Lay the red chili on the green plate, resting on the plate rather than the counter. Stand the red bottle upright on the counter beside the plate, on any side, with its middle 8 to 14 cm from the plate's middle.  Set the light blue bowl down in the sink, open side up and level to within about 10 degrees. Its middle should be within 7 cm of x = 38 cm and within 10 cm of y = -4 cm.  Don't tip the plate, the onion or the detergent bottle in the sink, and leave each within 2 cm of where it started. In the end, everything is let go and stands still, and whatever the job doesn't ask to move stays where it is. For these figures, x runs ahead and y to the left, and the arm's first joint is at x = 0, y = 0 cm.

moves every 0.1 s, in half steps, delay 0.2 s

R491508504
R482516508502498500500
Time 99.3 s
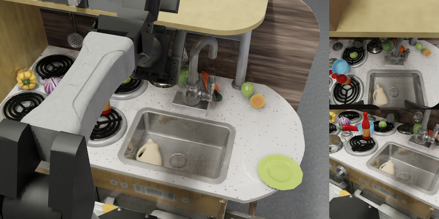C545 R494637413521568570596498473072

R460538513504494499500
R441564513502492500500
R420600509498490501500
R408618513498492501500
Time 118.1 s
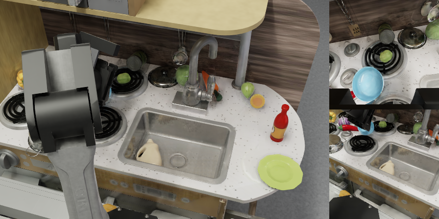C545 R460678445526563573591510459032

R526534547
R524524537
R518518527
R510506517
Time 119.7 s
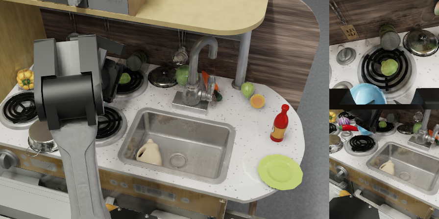C545 R463686456526563573591509460032

R502502499500502500468
R502502499500502500482
R500502498498502500495
R500502498498502500495
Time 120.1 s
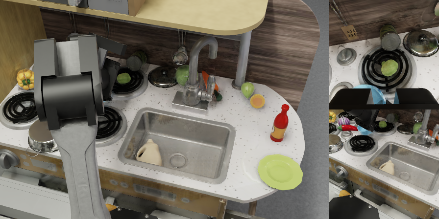C545 R463686456526563573591509460005

R500502498498500500495
R501486496
R499470494
R493450478
R488432466
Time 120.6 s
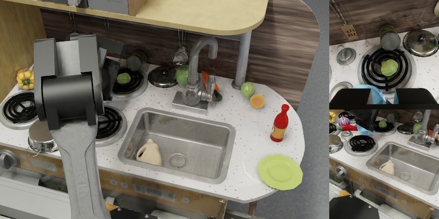C545 R463686456526563573591509460005

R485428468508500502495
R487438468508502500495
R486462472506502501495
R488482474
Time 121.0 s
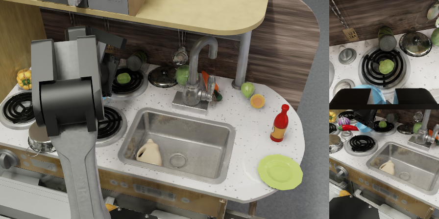C545 R464680453527565572591508459003

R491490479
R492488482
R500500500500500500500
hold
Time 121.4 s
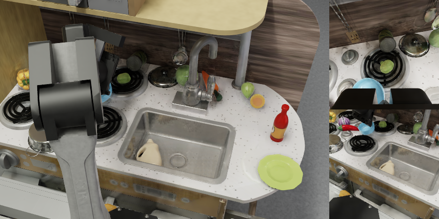C545 R463678451527564572591509459000

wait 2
R492498492501506504514
R488498483502512509510
R481498469503520513524
R473496458504524517511
R476490461504524515514
R482482473507522514500
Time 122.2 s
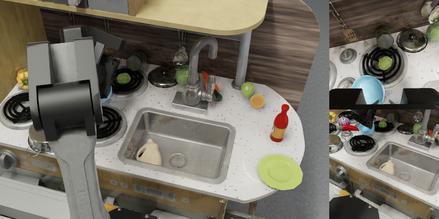C545 R462679449528566570588511453022

R491480486508516510500
R495484488507510506500
R497488489505504503500
R497490489
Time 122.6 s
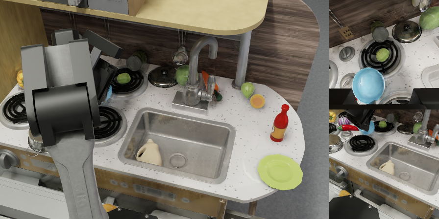C545 R459679446531567567582517446028

R496488491
R495486495
R495488497
R497494497
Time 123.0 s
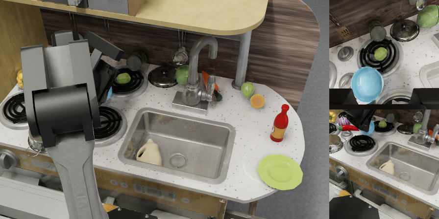C545 R459679445531567567581517445028

R500500498
hold
hold
hold
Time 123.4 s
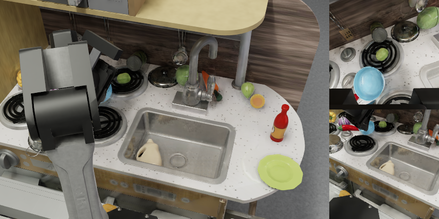C545 R459677444531566568581519445028

R504508509499500498500
R508514518
R516530535498502493500
R523544549496502491500
R524554553494500492500
R530546555496500493500
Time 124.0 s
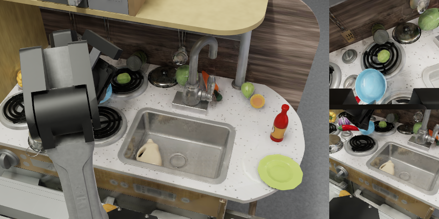C545 R459679446531565569581519445028

R529530548
R521522542
R513516530
R510514525
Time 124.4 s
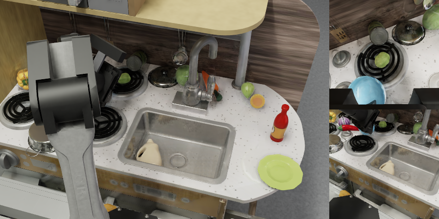C545 R461685452534565568581516444028

R509512521
R509510521
R509510521
R509510521
